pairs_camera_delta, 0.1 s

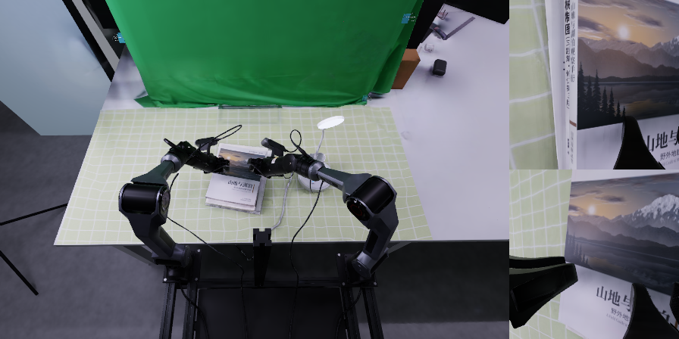R 1 0 1006, -56 10 82, 80 32 51, 23. L -120 -3 1027, 48 22 85, 88 -7 -47, 33. Camera 983, 0 -48 -88

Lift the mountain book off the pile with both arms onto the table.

R: position x=+15 y=+14 z=+10 rotation rx=-2.4 ry=+3.3 rz=-2.1 grip=-1 | L: position x=-20 y=-10 z=+14 rotation rx=+2.2 ry=-0.9 rz=-0.2 grip=-1
